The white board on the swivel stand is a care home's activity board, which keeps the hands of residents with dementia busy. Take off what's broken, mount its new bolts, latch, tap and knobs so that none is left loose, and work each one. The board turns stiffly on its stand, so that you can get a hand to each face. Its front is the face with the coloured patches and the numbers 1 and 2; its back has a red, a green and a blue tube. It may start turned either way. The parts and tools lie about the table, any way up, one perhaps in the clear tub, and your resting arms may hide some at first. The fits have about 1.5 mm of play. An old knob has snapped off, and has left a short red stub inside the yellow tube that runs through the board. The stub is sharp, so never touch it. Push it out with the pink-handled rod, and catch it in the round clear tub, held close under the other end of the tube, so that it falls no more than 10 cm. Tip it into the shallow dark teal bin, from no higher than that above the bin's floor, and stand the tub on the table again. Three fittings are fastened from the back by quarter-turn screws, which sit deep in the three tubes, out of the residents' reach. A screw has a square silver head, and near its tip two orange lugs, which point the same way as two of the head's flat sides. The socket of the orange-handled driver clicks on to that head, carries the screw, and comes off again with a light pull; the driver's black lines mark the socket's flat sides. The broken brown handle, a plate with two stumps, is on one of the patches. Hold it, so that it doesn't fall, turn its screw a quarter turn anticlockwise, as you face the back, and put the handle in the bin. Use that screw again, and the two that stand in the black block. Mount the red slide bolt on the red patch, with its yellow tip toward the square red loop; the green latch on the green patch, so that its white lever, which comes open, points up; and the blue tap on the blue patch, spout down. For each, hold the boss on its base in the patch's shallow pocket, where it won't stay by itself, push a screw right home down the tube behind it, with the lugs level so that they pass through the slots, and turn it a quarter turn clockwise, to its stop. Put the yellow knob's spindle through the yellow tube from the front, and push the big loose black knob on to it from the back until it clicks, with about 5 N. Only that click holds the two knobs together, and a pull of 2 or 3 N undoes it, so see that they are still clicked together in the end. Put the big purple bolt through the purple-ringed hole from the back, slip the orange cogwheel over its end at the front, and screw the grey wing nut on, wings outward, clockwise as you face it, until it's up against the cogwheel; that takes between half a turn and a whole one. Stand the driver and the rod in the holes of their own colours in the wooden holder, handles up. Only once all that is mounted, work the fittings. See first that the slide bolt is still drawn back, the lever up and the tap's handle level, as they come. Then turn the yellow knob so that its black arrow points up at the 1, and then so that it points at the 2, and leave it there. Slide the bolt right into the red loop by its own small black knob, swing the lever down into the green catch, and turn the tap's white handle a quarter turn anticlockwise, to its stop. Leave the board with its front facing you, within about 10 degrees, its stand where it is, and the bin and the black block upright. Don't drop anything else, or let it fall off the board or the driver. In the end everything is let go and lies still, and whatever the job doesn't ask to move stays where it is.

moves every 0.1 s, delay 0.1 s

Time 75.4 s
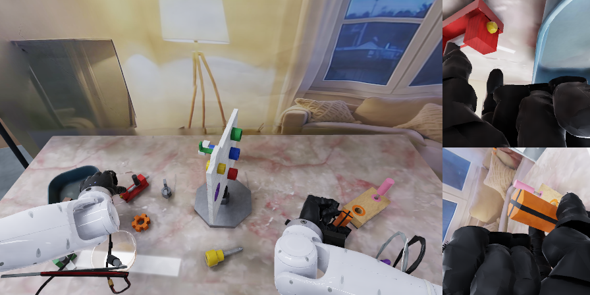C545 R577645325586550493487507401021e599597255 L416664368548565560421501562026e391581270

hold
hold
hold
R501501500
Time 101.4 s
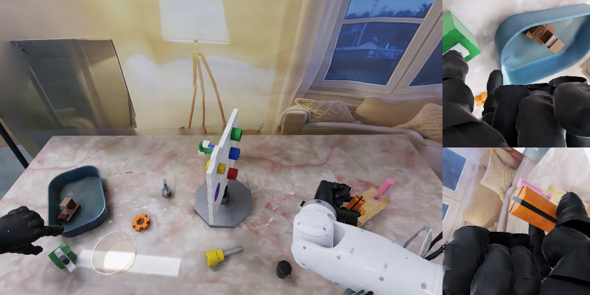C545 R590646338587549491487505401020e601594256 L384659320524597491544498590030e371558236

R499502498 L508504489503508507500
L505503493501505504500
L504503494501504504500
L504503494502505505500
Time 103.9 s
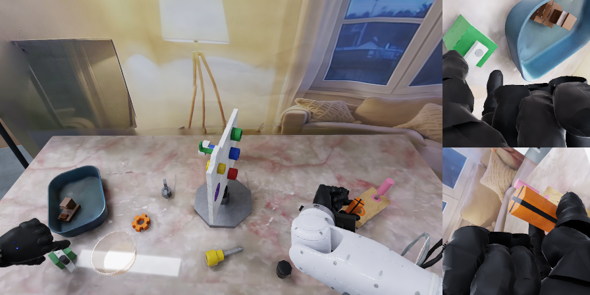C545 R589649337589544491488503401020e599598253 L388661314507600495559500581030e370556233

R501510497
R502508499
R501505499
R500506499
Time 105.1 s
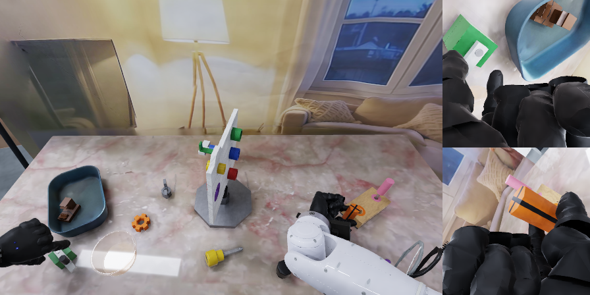C545 R590656336590543490488502401020e596602252 L388661314507600495559500581030e370556233

hold
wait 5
L500500500500500500535
L500500500500500500535
L500500500500500500517
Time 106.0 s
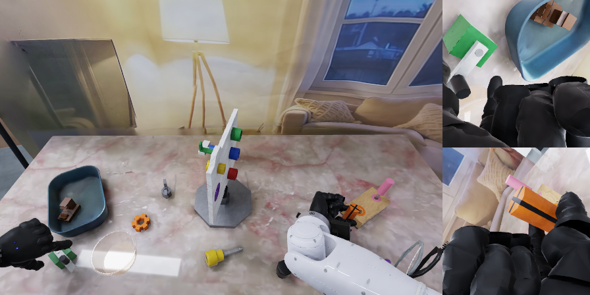C545 R590656337590543490488502401020e596602252 L388661314507600495559500581062e370556233

hold
hold
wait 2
L499503502
L498506504
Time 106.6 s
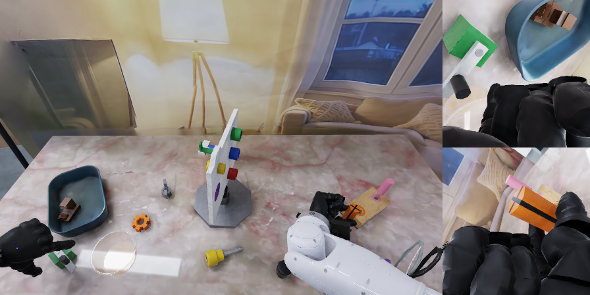C545 R590656337590543490488502401020e596602252 L388661315507600495559500581064e370558235

L496513506500501499500
L495517508
L495512505
L497510503
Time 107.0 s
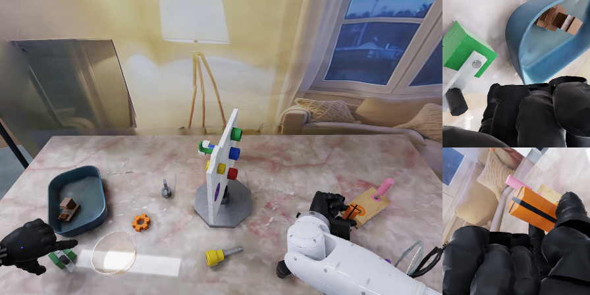C545 R590656337590543490488502401020e596602252 L387666317508600495560500580064e371561239

L497511503500501499500
L498513503
L497510502
L499508501
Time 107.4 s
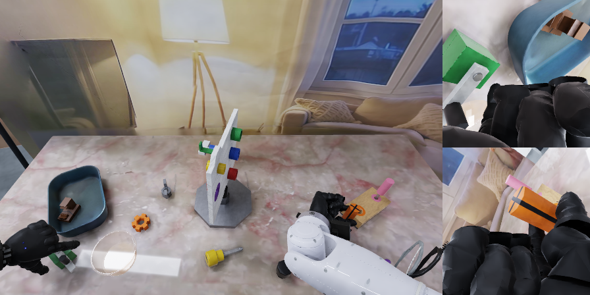C545 R590656337590543490488502401020e596602252 L386670318509599495560499580064e372563242

L500507500
L500507500
L499506500
L500505500
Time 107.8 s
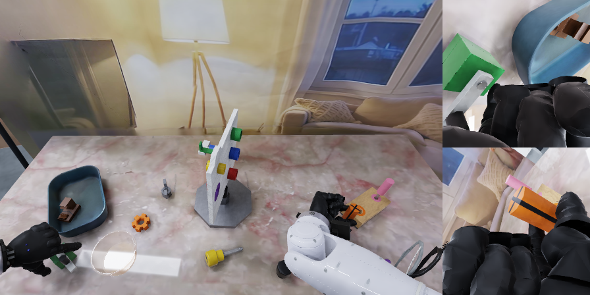C545 R590656337590543490488502401020e596602252 L387673318509599494561499580064e373565243

L500504500
L500503500
hold
hold
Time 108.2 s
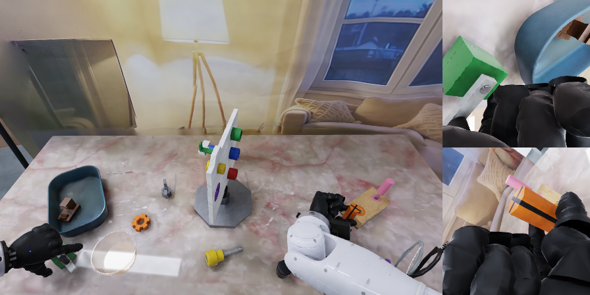C545 R590656337590543490488502401020e596602252 L387674318509599494561499580064e373565244

hold
hold
L499500500500500500460
L500500500500500500460
L500500500500500500460
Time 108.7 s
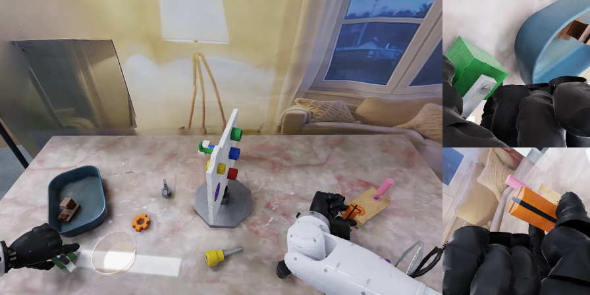C545 R590656337590543490488502401020e596602252 L386674318509599494560499580041e373565244

L500499500500500500461
L500500500500500500461
L500500500500500500461
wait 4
R500499499 L500496500
R500498499 L500491500
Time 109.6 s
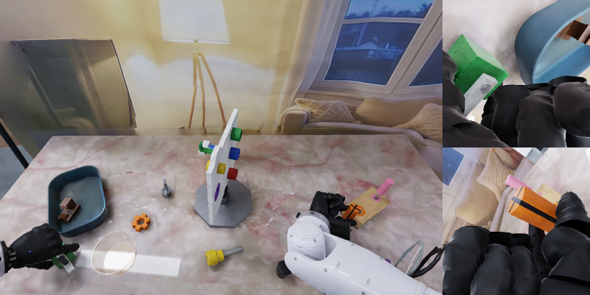C545 R590656337590543490488502401020e596602251 L387674318509599494561499580041e373565243

R500493499 L500483502500499499490
R501487499 L500477503500499497490
R500479501501500501490 L500472504498499494490
R498475503502499502490 L500470505496498491490
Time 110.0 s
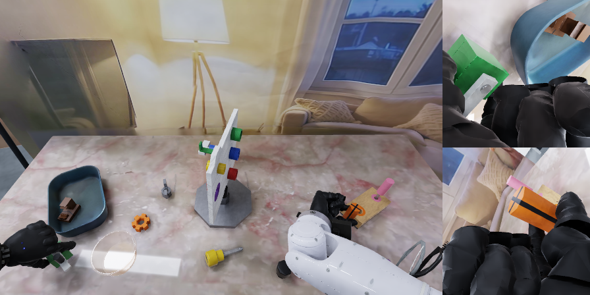C545 R589652336589544490488501401020e597601251 L387667317513599491560500580041e372562241

R493473507504498505490 L500471507495496487490
R490473509506498508490e506497494 L500474507494496484490
R486476512508497512490e505499493 L502477510493496485490
R484481512509496514490 L508478515493496486490
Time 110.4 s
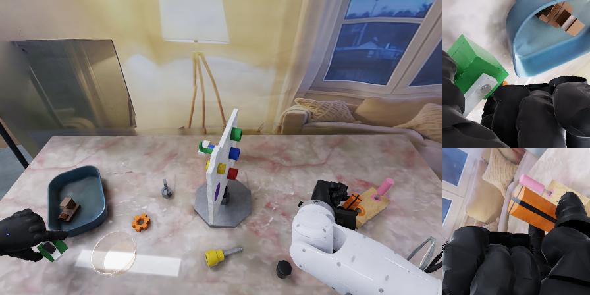C545 R585643339584555496491507401020e600599250 L388657318534592482555497584041e371561240

R484484512509496514490 L518479520495497487490
R485484511509496513490 L523481523496498488490
R489487508507497510490 L520486520497498492490
R491489507506498509490 L520487520498498493490
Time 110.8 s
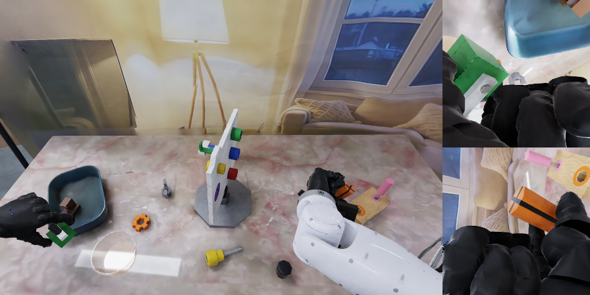C545 R578638344571570509495517402020e601598248 L396650326550583476550494587041e373563245

R490489508506498509490 L524487521497499493490
R489488509507497510490 L529486525497499492490
R494491506504498506490 L518490517499499495490
R495491506504499506490 L517491516498499495490
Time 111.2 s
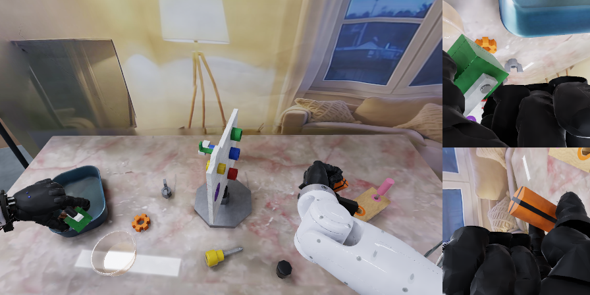C545 R574636346562577515496523403020e602598247 L405646333557578474548493587041e374564249

R491490508506498508490 L522489519497498493490
R489487509507497510490 L529485525497499492490
R494492505504498506490 L518490516499500495490
R494491505504499506490 L517490516499499495490
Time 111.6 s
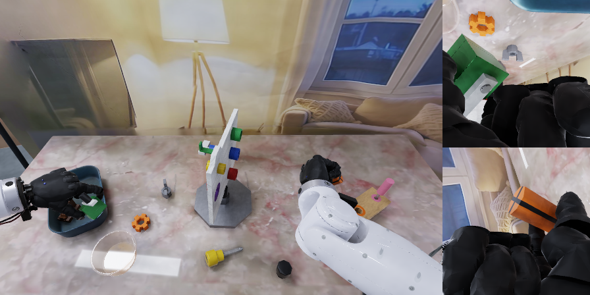C545 R570633349553582523496529404020e603597247 L414642339564571472546493588041e376566254

R490490507506498508490 L521489519497498494490
R488488509507497510490 L529486524497499492490
R493492505504498506490 L518490516499499495490e506508509
R494491506504499506490 L517491516498499495490e506508509
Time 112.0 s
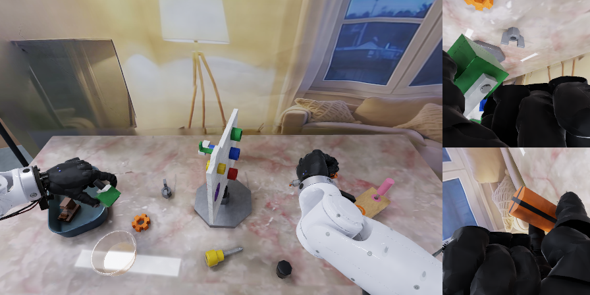C545 R565630352541586530495535407020e603598246 L422638347571563470543494590041e379568260

R491490508506498509490 L522490518496498493490
R488488509507497510490 L529487523497499492490
R493492505504498506490 L518491515499499495490
R493492505504498506490 L517490516499499495490
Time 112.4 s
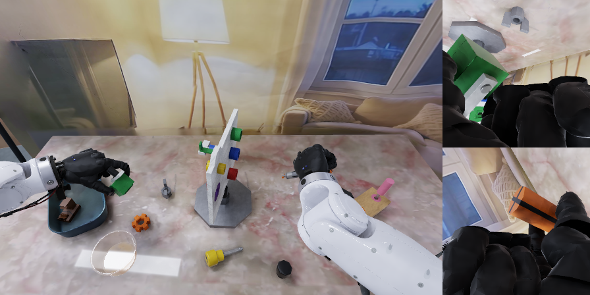C545 R562627355531587537494541409020e603598246 L431635352577556469541494591041e382570264

R490490508506498509490 L522489520497498494490
R488489509507498510490e495507497 L529485524497499492490
R493493505504499506490 L518490515498499495490
R494494505503498506490 L517491515498499495490
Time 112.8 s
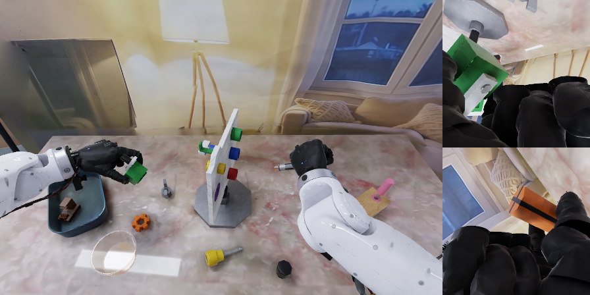C545 R558624357520587544492546412020e602599245 L439632359582548468539495592041e386572269

R491490508505497509490 L521489520497498493490
R489488509507498510490 L529485524497499492490
R494493506504499506490 L518490515499499496490
R493494505504498506490 L517490515499499495490
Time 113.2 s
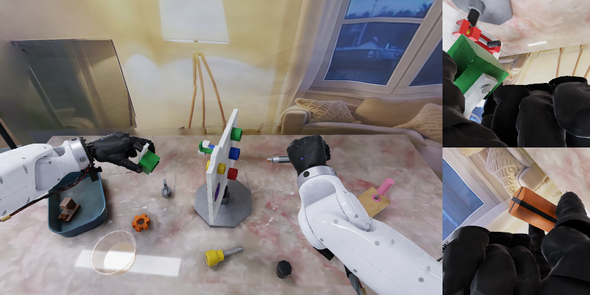C545 R553621360507586551489551415020e600601245 L448628366587538468536496593041e393574276

R490490508506498509490 L521488520497498493490
R488489509506498510490 L529486523497499492490
R494493506504499506490 L518490515498499495490
R494493506504498506490 L517490515498499495490
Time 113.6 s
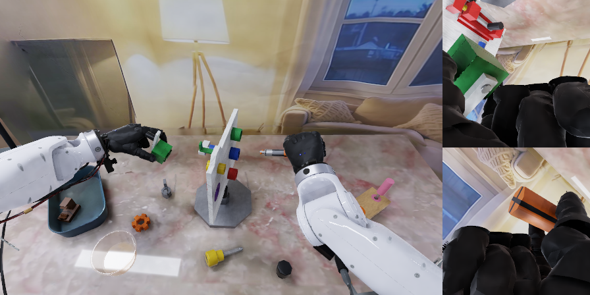C545 R550618363497582556486556418020e598603245 L457624372590530468535497594041e398576281

R490492507505497509490 L521488520497498494490
R489489509506497510490 L530485523497498492490
R494493506504499506490 L518490515499499495490
R495494505504500505490 L518491514498499495490
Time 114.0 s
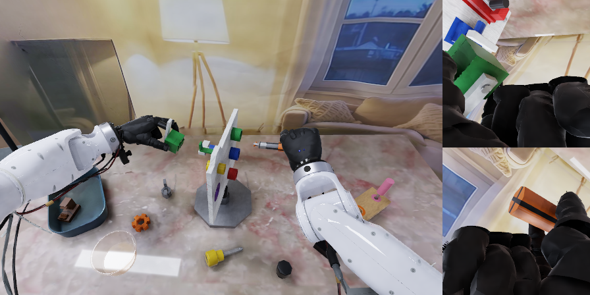C545 R545616366485577562482559422020e596605245 L465621379593520469532499595041e408578286

R492493506504498507490 L523489518497498493490
R491492507504498508490 L531487519497498491490
R495493506504499506490 L532490512496498491490
R496495504503499504490 L532494505496498491490
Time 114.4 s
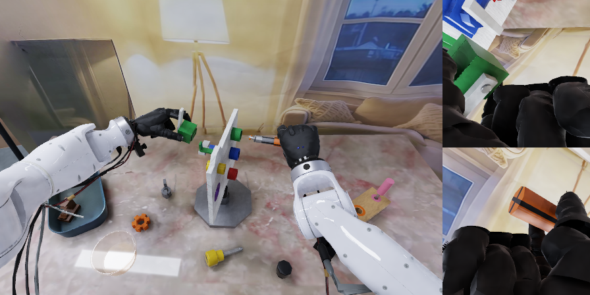C545 R542613368476572565478562424020e594607245 L477617385596507471529500596041e416580289

R498496502502499502490 L531497501496498492490
R499497501 L527498496497499493490e503511496
R500498501 L521498494498499495490e498511494
L517498494498499495490
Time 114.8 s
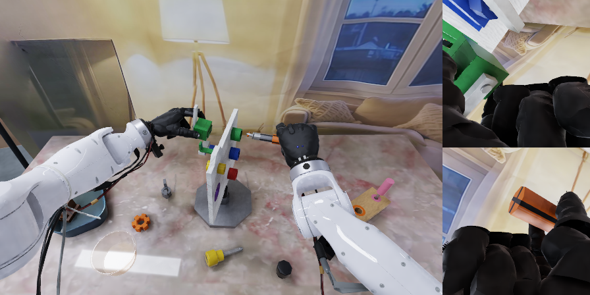C545 R542613368475571566478562425020e593607245 L486617384596499473527502596041e418582289

L513498495499499496490
R500498500 L510499496499499496490
L507499497
L506499497
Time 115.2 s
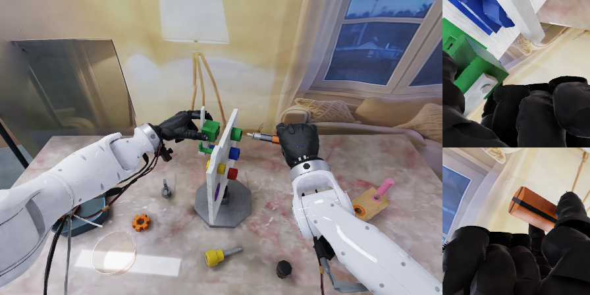C545 R542613368475571566478562425020e593607245 L490617382596495474526503596041e418585288

L506498497499500498490
L506499497
L507500497499499498490
L505499498
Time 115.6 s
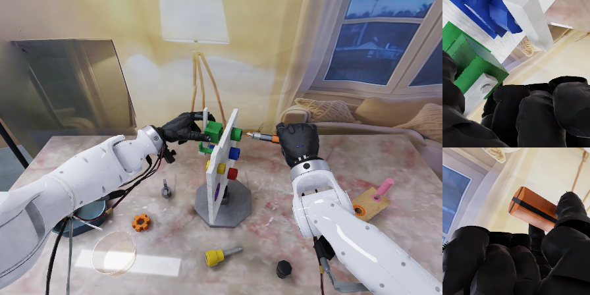C545 R542613368475571566478562425020e593607245 L493617381596493474526503597041e417585287

L502499499
hold
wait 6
R499500500 L501499500500501499490
R498501500500501501490 L502499500499501498490
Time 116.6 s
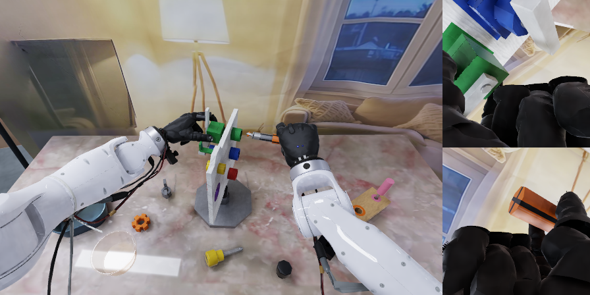C545 R542613368475571566478562425020e592608245 L493616381596491474526503596041e418586287

R496502499 L505499500499502497490
R494504499501501502490 L507498500499502497490
R491505498 L507499500
R489506498500502501490 L507499499500501498490
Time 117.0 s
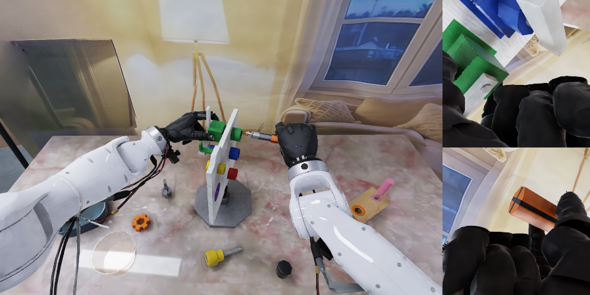C545 R540613368475569567476563426020e591609246 L495616381596488473528504596041e420586288

R489505499 L506499499
R488504501 L505500499
R490502502 L502500499
R491501502 L502500499
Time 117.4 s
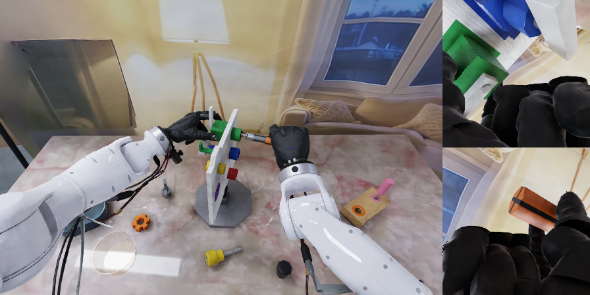C545 R536614368475569568475563426020e588610247 L497615381595487472528503596041e422586288

R492501501 L502500499
R492501502
R492501502
R493501501
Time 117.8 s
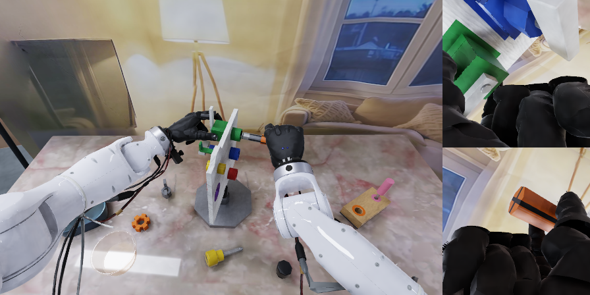C545 R534614369475569568475563426020e586611248 L497615381595487472528503596041e422586288

R495501501
R497501500
hold
hold
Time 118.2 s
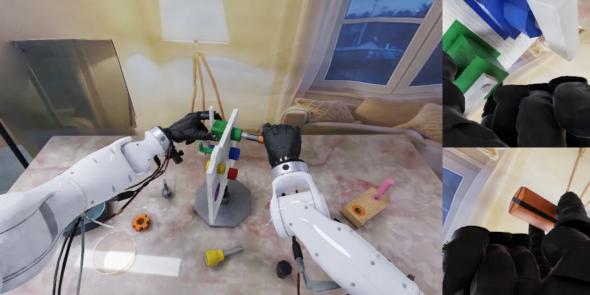C545 R532614369475569568474563426020e585611249 L497615381595487472528503596041e422586288

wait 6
R499500501
hold
R497500501
R496500501
R493500502501500501490
R493500502
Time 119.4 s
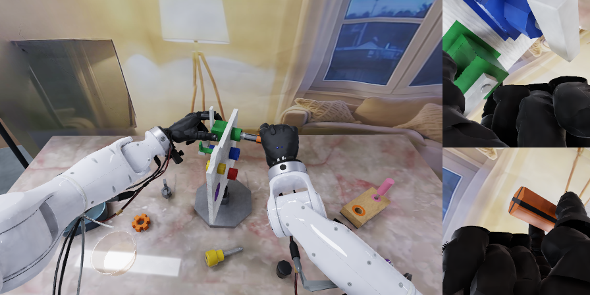C545 R531614370475569568474563427020e584612250 L497615381595487472528503596041e422586288

R492501502
R493500502
R493500502
R493500502
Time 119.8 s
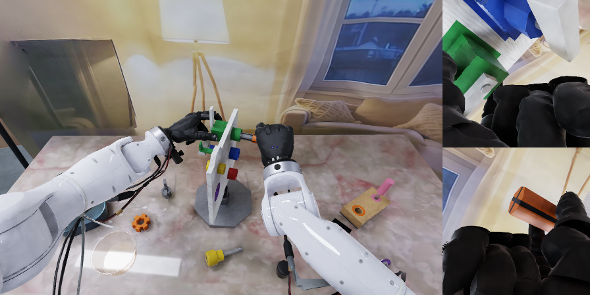C545 R528614371475569568474563427020e582612251 L497615381595487472528503596041e422586288

R493500502
R494500502
R496500502
R497500501
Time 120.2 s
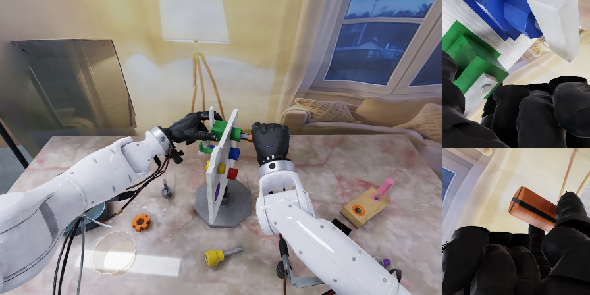C545 R526614371475569568474563427020e581613252 L497615381595487472528503596041e422586288

hold
hold
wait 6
R499500500497499501490
R499500500493499502490
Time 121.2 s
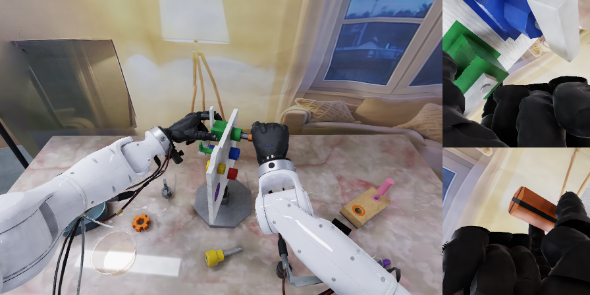C545 R526614371475569568473562426020e581612253 L497615381595487472528503596041e422586288

R499500500487499504490
R498500500483499505490
R498498500482499505490
R499498500482499505490
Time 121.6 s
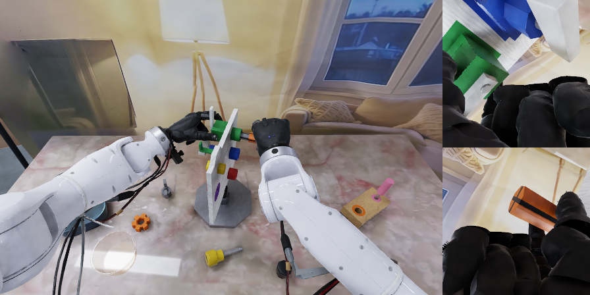C545 R526615372469582548470539413020e581610257 L497615381595487472529503596041e422586288

R499498500483499505490
R499498500483500505490
R499498500482500506490
R499498501482500506490
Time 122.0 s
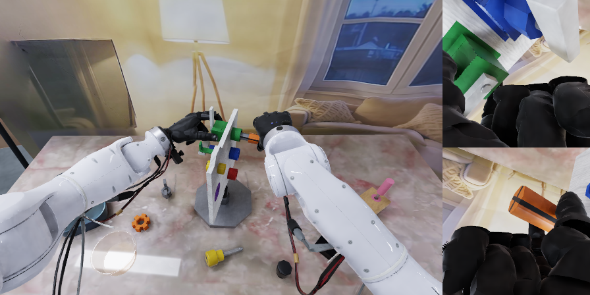C545 R526615371462589526468514406020e579607264 L497615381595487472529503596041e422586288

R499498501482500505490
R499498501482500505490
R499498501482499506490
R499499501482499506490
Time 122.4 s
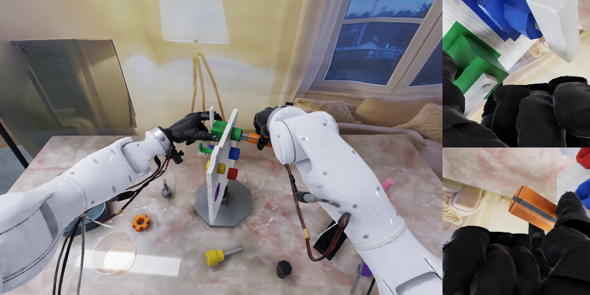C545 R526615371456590505468490406020e576603272 L497615381595487472529503596041e422586288

R499499501482500506490
R499499501482500506490
R499499501481500506490
R499499500481500506490
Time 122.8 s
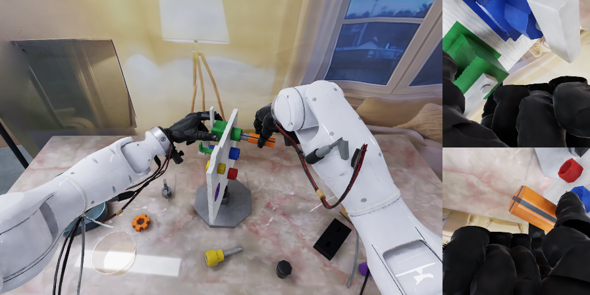C545 R526615372449584480470461413020e571595281 L497615380595487472529503596041e422586288

R498499500481500506490
R498499500482500506490
R499499500482500506490
R499500500481500506490
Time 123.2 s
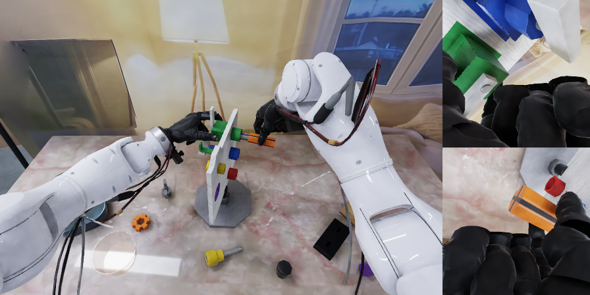C545 R526615372444574462473441424020e566587288 L497615380595487472529503596041e422586288

R498500500481500506490
R498500500481501506490e483458520
R498499500484501505490e485460516
R499499500488500503490
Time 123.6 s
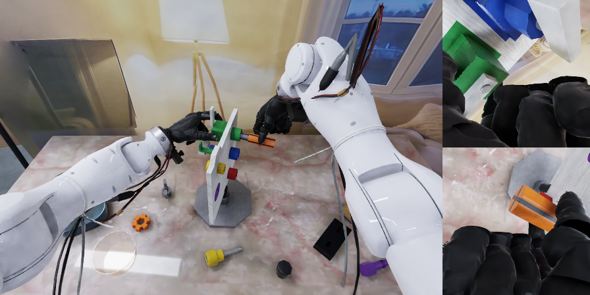C545 R526615371439556445479421443019e559573295 L497615381595487472528503596041e422587288

R498499500494500502490
hold
hold
hold
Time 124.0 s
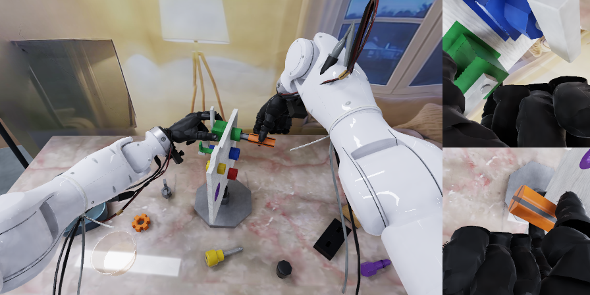C545 R526615371438554443479419446019e557568297 L497615381595487472528503596041e422586288

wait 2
R500500500 L500500499500500500524
R501500499501500500490 L500500499500500500524
R506500498503500500490e514515495 L500500500500500500521
R511500497504500500490
R520501495503500498490 L499501501
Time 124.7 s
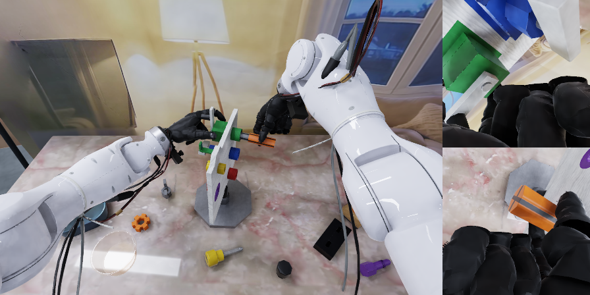C545 R528615371439556445479421442020e561572295 L497615381595487472528503596060e421586288

R526502493502500497490 L496500501
R530504493502499494490 L488500503
R532507493501497491490 L481500505
R532509494502495487490e519499495 L470502502
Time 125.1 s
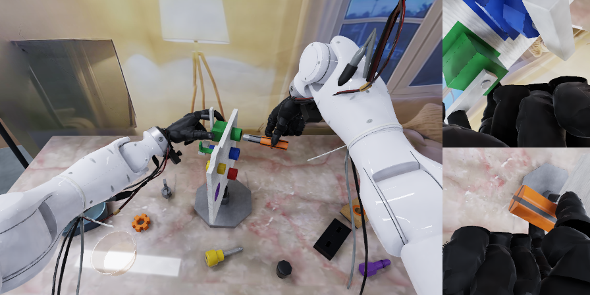C545 R539617368446563444475424440020e568575293 L492616381595486471529503596060e419586287

R531511494502494484490e519497496 L465504497501499501500
R530510495502494483490 L465508488502498502500
R526509496502495485490 L470511480503498502500
R521507497502496488490 L475511478502498501500
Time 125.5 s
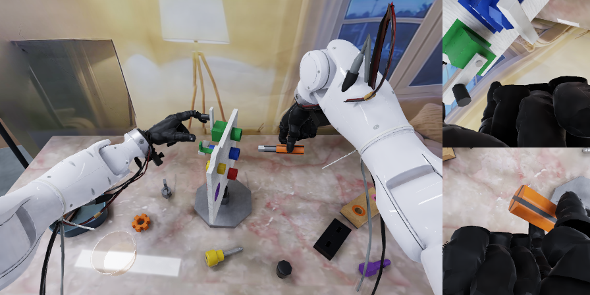C545 R548620366464574443465433435020e573576291 L479618377596489474526500597060e410587282

R520508496501496488490 L478512476503498501500e473508477
R520508496501495488490 L478512474504499502500e473508475
R521508496501495488490e513496496 L476512473503498501500
R515506497501497492490e512494498 L485508483
